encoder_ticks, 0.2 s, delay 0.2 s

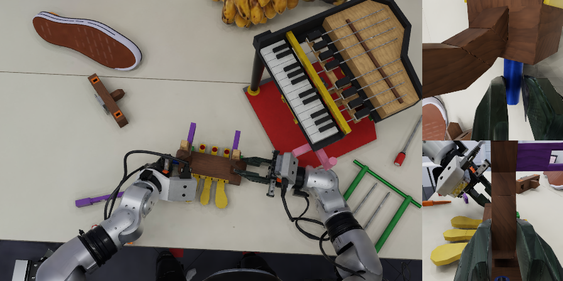R joints -39 -34 39 35 50 -23 63, 309 -26 74, 21 98 2, 98 -21 -1, 18. L joints -40 62 -53 -19 15 31 -29, 336 128 21, 63 -29 -72, -72 15 -68, 14. Camera 87 38 933, 31 0 -95, -2 -100 0
1609,1666,2486,2441,2618,1781,2766,18,1597,2758,1443,1835,2218,2403,1716,14

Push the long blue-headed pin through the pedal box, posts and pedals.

1606,1664,2486,2443,2613,1781,2768,0,1599,2757,1444,1833,2220,2400,1721,25
